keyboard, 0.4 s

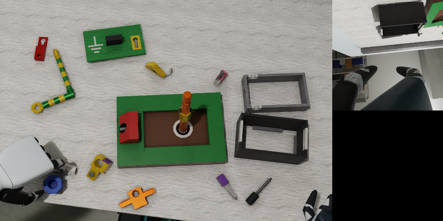R 278 782 119, 4 49 87, -99 -11 11, 31, tips -6 66 201, 0 114 198, -12 80 139, -35 88 135, -57 99 133. L -246 949 175, 20 97 -17, 68 -1 74, 48, tips -16 71 180, -7 172 173, 5 111 123, 28 117 119, 51 127 115. Camera 1006, 0 94 33, 100 0 0

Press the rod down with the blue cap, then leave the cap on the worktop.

R> z7 L> d1 f15 s1 z7
